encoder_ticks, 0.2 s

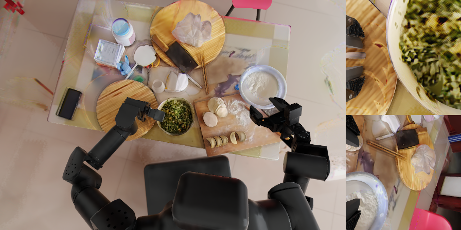R joints 22 -15 -32 -155 -8 74 38, 372 -331 258, 78 21 -58, 26 -97 0, 82. L joints -38 42 -63 -95 -36 20 -74, 427 195 29, 5 -5 -100, -89 45 -7, 30. Camera 221 68 1149, 15 -2 -99, -13 -99 0
2303,1878,1684,287,1952,2891,2483,82,1614,2531,1336,966,1642,2274,1203,30

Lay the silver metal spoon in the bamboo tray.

2303,1878,1684,287,1952,2891,2483,82,1605,2554,1353,908,1646,2298,1163,32
